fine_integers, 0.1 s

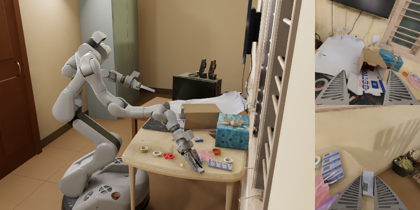R 674 -446 20, 54 -50 -68, -68 -73 0, 31. L 351 251 246, 95 -3 -32, 8 -95 30, 119. Camera 573 -1834 894, -9 94 -34, 100 9 0
67358,-44577,2030,24578,-9627,10740,3128,35050,25063,24638,23731,3596,16904,11895

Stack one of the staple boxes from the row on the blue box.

67266,-44335,2638,24623,-9585,10726,2635,35050,25063,24638,23731,3596,16904,11880
